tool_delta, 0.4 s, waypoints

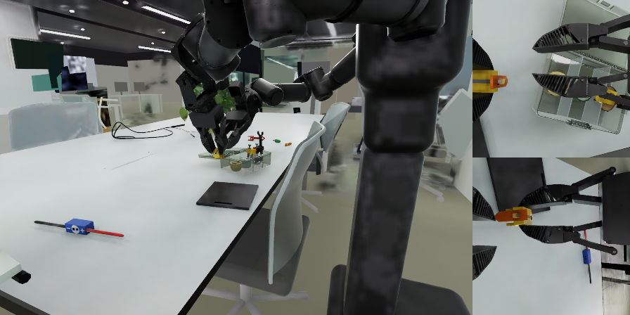R -45 195 844, -40 52 -76, -88 0 47, 27. L -59 195 767, 18 91 38, 89 1 -46, 24. Camera 297, 0 28 96, 100 1 0

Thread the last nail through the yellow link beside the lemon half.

R479516459491497507501 L538502501498487508488
